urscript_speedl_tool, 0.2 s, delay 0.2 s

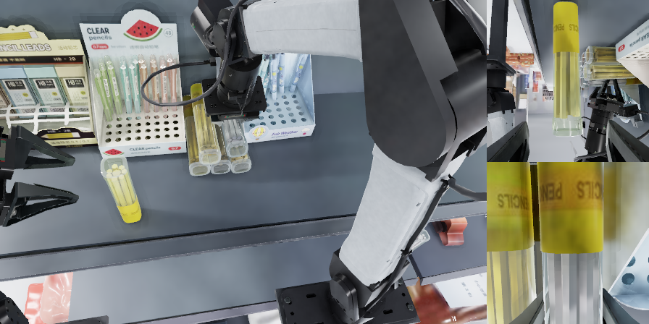R 12 485 439, -5 97 25, 98 0 19, 36. L -208 406 242, 79 55 27, -32 0 95, 60. Camera 546, 6 82 57, 100 -8 0

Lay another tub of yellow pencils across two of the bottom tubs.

speedl(in_tool([0.000, 0.000, 0.000, 0.00, 0.00, 0.00]), a=5) # right
rq_move(255) # right
speedl(in_tool([0.000, 0.000, 0.000, 0.00, 0.00, 0.00]), a=5) # left
rq_move(99) # left
